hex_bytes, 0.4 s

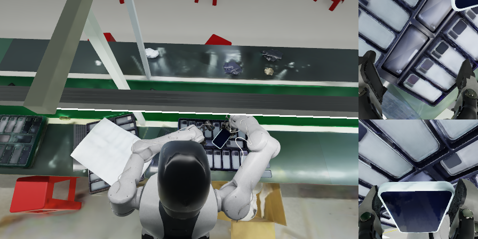R 370 1205 377, -8 99 -9, 75 0 -66, 89. L 166 1123 310, 30 94 19, 58 -2 -81, 95. Camera 1323, 1 93 37, 100 -1 0

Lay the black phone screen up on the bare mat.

86D93F8147A37F65779B06746B965D7685887F449D
